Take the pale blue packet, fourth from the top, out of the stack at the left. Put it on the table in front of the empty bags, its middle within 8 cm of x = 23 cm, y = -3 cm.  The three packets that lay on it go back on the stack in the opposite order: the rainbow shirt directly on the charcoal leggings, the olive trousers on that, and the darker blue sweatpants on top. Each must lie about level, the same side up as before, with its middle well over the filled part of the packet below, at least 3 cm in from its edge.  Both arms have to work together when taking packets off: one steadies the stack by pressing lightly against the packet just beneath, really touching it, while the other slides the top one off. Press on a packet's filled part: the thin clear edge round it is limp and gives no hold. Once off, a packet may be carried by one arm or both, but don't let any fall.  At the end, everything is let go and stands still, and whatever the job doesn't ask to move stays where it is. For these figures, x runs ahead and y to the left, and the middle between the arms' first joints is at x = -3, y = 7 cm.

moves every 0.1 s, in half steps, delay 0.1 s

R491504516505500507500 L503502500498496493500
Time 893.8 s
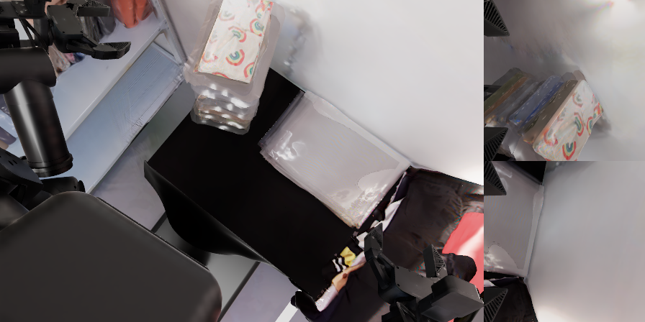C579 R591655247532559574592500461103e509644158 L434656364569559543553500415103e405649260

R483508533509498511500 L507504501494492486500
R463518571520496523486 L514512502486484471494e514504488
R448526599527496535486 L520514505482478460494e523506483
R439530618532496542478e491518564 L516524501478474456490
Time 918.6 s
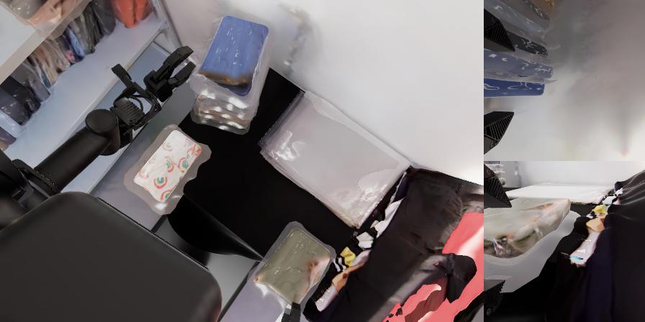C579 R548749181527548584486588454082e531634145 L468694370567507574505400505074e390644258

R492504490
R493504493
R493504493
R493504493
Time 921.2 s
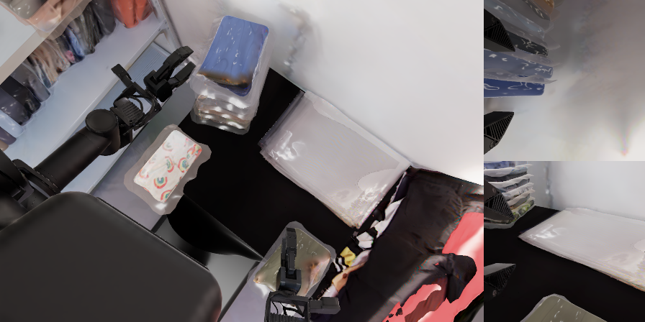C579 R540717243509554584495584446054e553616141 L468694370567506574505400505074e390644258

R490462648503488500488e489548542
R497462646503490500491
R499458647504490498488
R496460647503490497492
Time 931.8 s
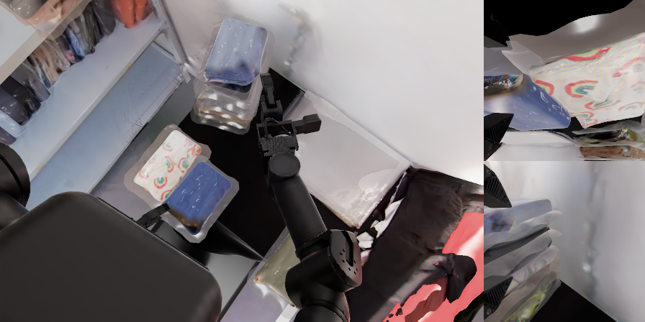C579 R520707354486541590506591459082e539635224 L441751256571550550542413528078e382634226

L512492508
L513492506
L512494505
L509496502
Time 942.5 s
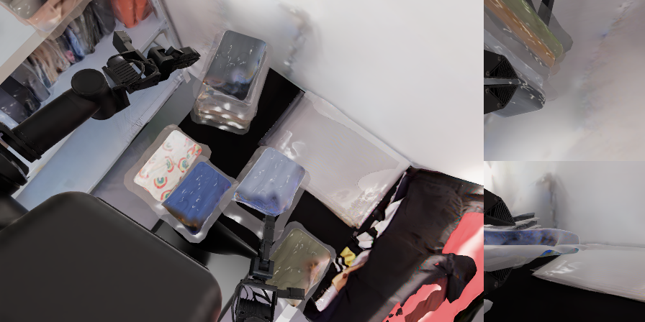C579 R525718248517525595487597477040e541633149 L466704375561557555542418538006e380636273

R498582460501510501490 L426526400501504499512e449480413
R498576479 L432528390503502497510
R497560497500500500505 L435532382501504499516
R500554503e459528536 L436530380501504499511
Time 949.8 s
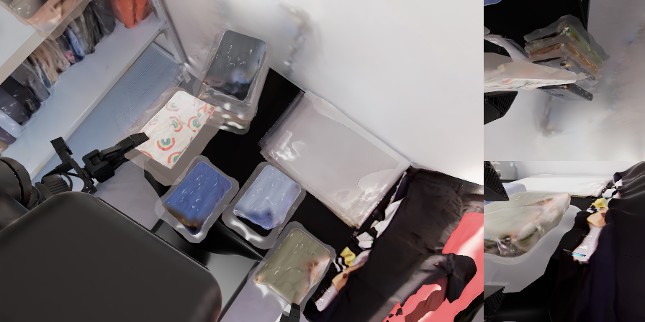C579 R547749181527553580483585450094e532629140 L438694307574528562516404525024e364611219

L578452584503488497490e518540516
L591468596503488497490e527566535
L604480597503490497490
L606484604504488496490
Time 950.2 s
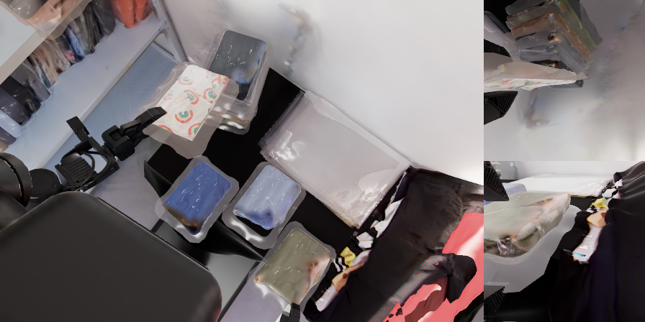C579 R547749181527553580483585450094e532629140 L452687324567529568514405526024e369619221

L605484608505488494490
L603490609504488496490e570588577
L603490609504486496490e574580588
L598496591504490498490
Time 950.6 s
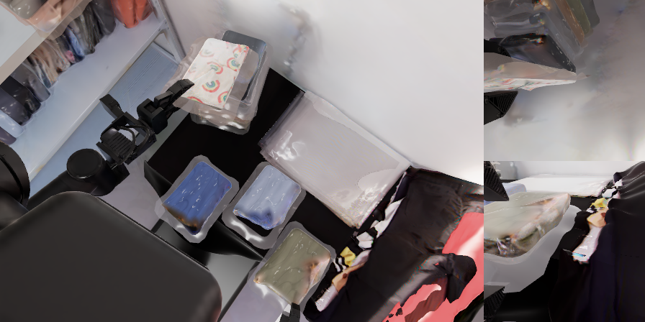C579 R547749181527553580483585450094e532629140 L470687345560527575510404526024e383636232

L586504581504492498490
L557522554e546532563
L534536531e518516554
L515540511499502504514
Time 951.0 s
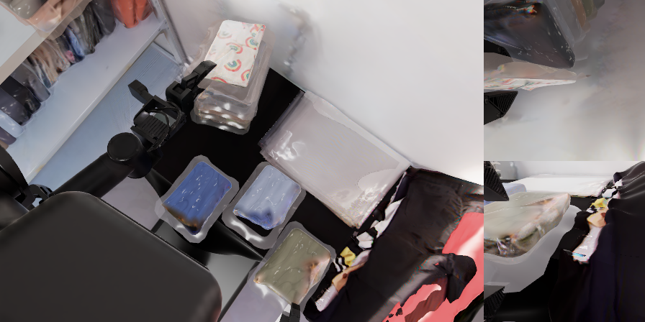C579 R547749181527553580483585450094e532629140 L483690358556525579507403525024e395646244

L509534505497502506506
L507528504493502510522
L507528504488502516517e490500534
L507526504484504523526e488498540
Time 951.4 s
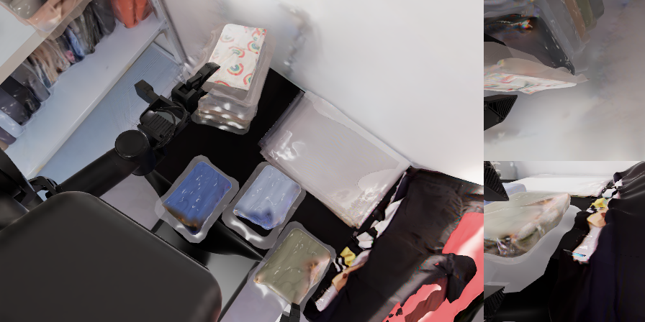C579 R547749181527553580483585450094e532629140 L485697359555531578512405529038e396647249

L511522502480506528518
L499512489485504519514
L489502476495502509507
L472510459497502506500
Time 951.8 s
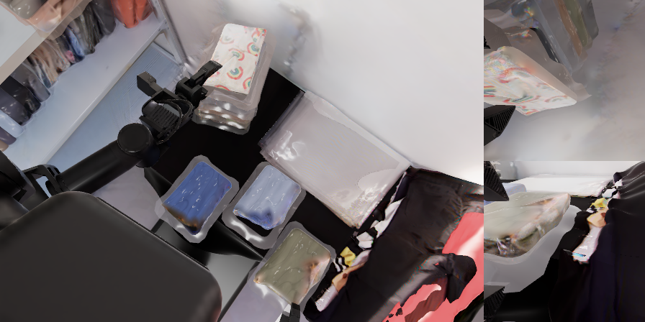C579 R547749181527553580483585450094e532629140 L485700359551547572526411539061e394646253

L468512449
L462508447
L458506446e455476470
L450504436e448468462
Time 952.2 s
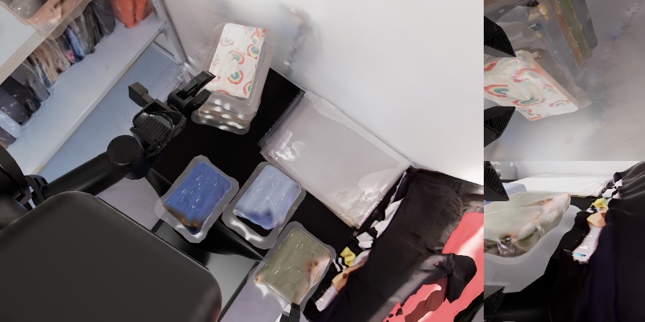C579 R547749181527553580483585450094e532629140 L480700350551547572527412539062e388643247

L446504422
L456508436
L465508455
L482506478
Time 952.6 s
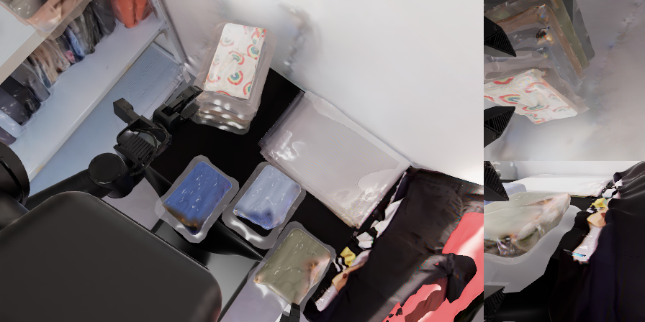C579 R547749181527553580483585450094e532629140 L472699338551547572527412539062e380637240

L491506492
L496504499
L496504499
L496504499
L496504499
L499504499
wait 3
R502504507 L493508483
R504510514 L488514465500504500500
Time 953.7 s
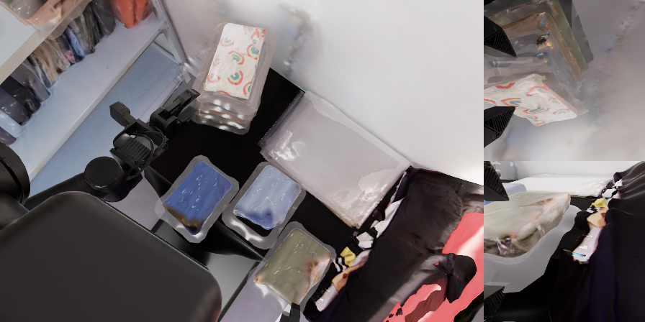C579 R547749182527553580483585450094e532630140 L470700336551548572528412539062e378635238

R511520529 L475530423500510500505
R515528540 L463542394500514500505
R518530551 L452558371496516502508
R518532551 L448558367496516502506
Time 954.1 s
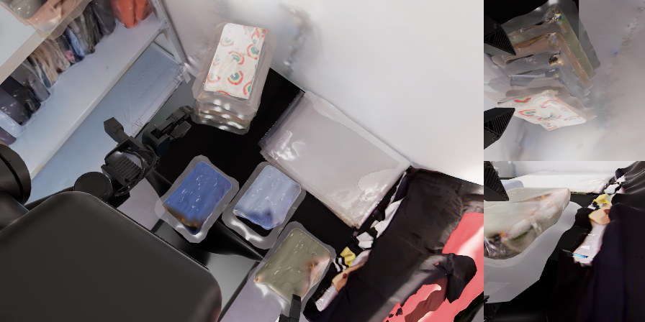C579 R549753188527553580482585450094e531633144 L465704322556546569529411535067e373630233

R516518539504500498495 L448556364499516501508e476452454
R513502528506502500495 L449556365499516501505e486458455
R507476507513502501479 L447556368497514500507
R504452493520502502482 L448554370497514500505
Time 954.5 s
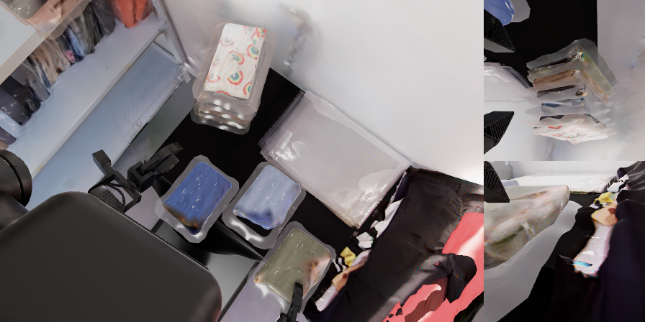C579 R551755196527550582482587454089e530637150 L456714297564544563532410530074e368621226

R506444476520502499468 L451554367497514500508
R503440476521502500477 L454552366497516500506
R499440480519502503469 L457554372497516500507
R502440480516502501479 L457556380497514500505e522510479
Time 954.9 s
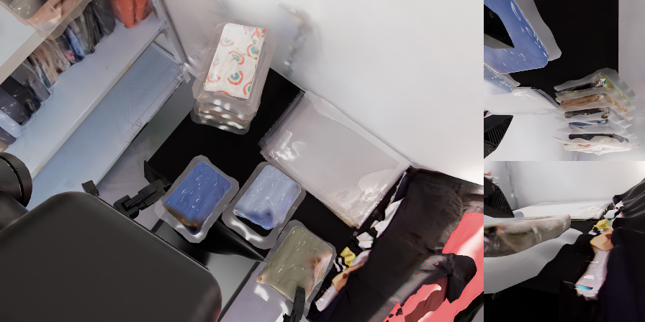C579 R551744194528536589481593468056e531634146 L446723272571544555535410526082e367618222

R501446484508502500477e508464456 L471564412499510499505e535530486
R499456489503502500486e509458454 L483570441500506500500
R505468491503502500486 L500578479
R504484493500500500487 L510582498
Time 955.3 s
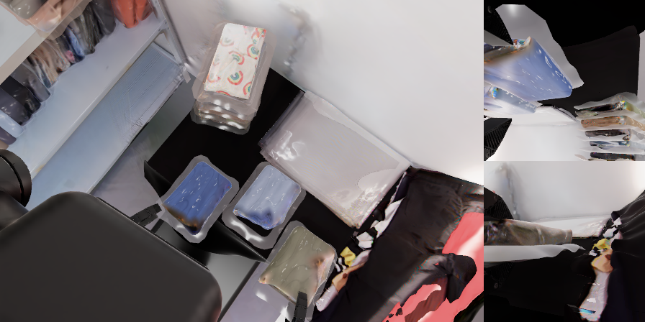C579 R551734192529531591480595474042e533628139 L439736255575544550537410524087e374624221

R501492496500500500487 L515566511
R501496496 L516550512
R503498497 L513526506
R503498497 L510508504
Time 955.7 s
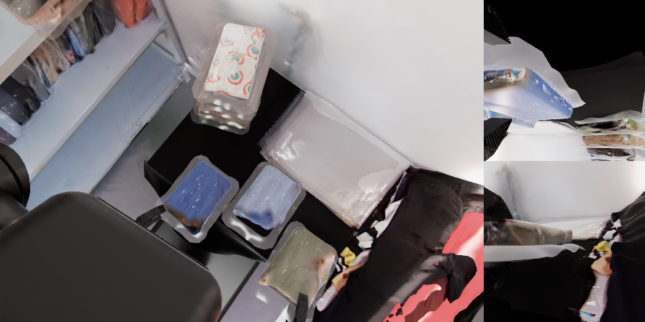C579 R551733192529531591480594474042e534627138 L440748256575544550537410524088e383634225

R503498497 L506500500
R503498497 L504500498
R503498497 L507500498
L507498498
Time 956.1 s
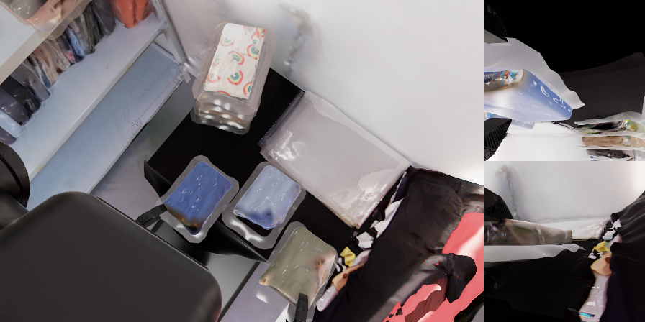C579 R551733192529531591480595474042e534627138 L440749256575544550537410524088e384635226

L504498498
hold
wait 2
R499486501
R500472503
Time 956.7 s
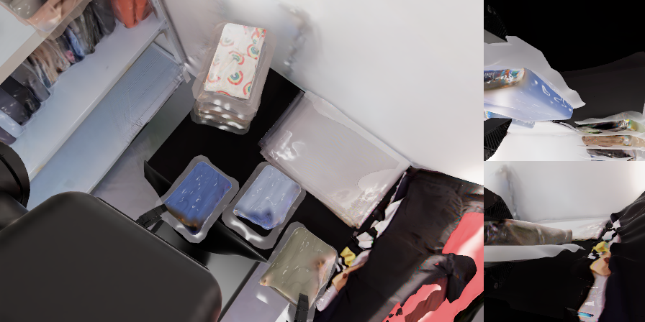C579 R551732192529531591480595474042e535626137 L441749256575544550537410524088e385635225

R491448525500498500490
R484432548500496500490
R472426582501492501490
R466434604501490501490
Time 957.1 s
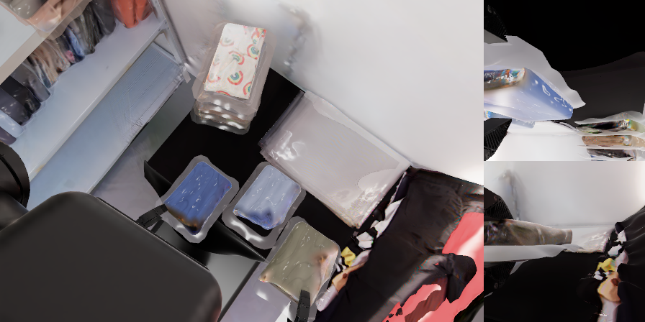C579 R550722198528531591481594473042e540617132 L441749256575544550537410524088e385635225

R462434622504490501490
R464436624504490501490e507488495
R465434625506490500490e501496499
R469436623506492500490
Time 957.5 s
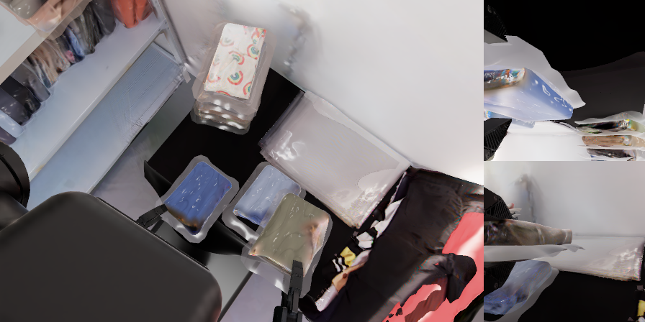C579 R543710222520531593483595472042e545613131 L441749256575544550537410524088e385635225

R465436628506490500490
R468432630506490500490
R467432629506490500490
R466432631506490500490e484538521
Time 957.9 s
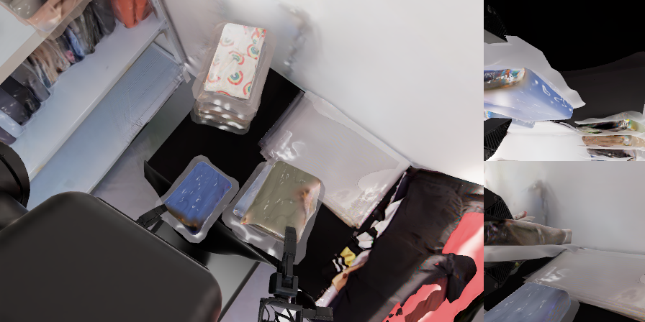C579 R536699246513530594486595471042e545615134 L441749256575544550537410524088e385635225

R468432630506492500490e477546525
R471430630506492500490
R470432632506490500490
R467434635507490501490
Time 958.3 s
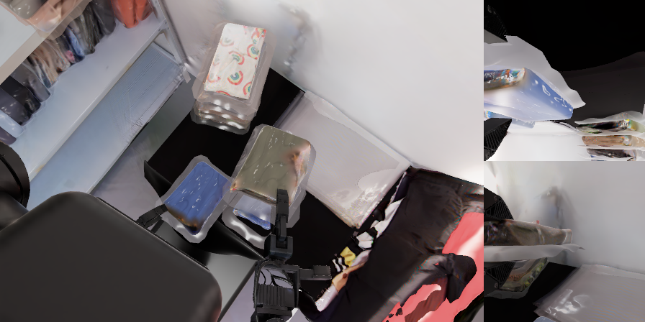C579 R529689270507530595488595470042e542624140 L441749256575544550537410524088e385635225

R466446636508490500490
R466454639507490498490e467572584
R466470639506490500490e464570597
R469476642506490500490
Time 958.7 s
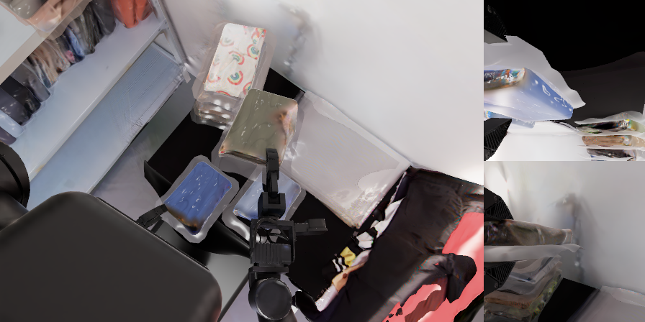C579 R522681296499529596491595471042e538637155 L441749256575544550537410524088e385635225

R468484643506490497490
R465482643506488497490
R462486644504488498490
R465486643504488498490e476516634
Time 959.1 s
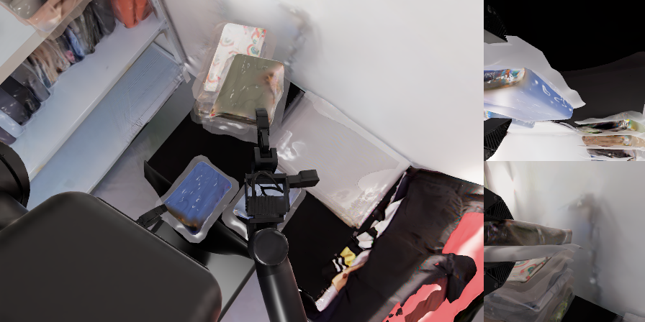C579 R515680323492527596493596472042e533646178 L441749256575544550537410524088e385635225

R465488641504488498490e477504636
R469488636504490498490
R474500609504492498490
R476512586503492500490
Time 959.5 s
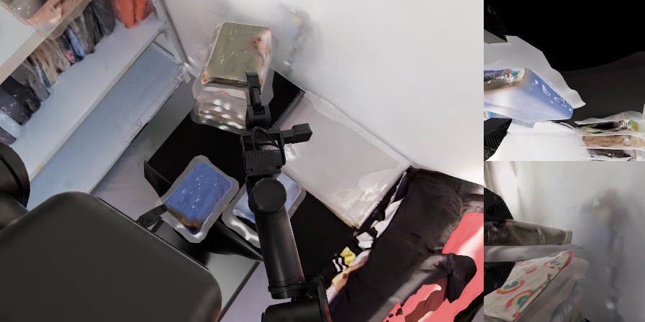C579 R508681348485526596496596474042e530646202 L441749256575544550537410524088e385635225

R487532547499496499506
R494536524
R492530512497498497514e511486529
R492520512493498496513e517484526
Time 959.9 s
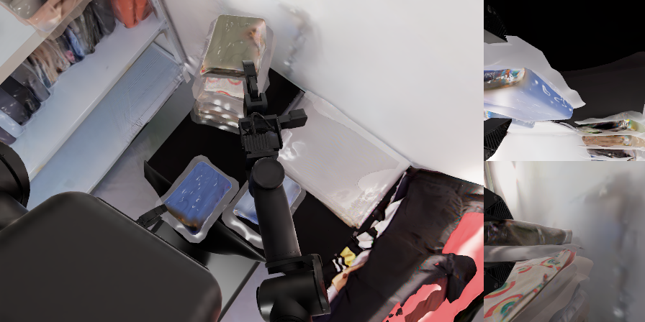C579 R506687357483526595496596473043e527644214 L441749256575544550537410524088e385635225

R492518515484496488527
R494522516477498487521
R491514510477498487523
R493512502475496486514
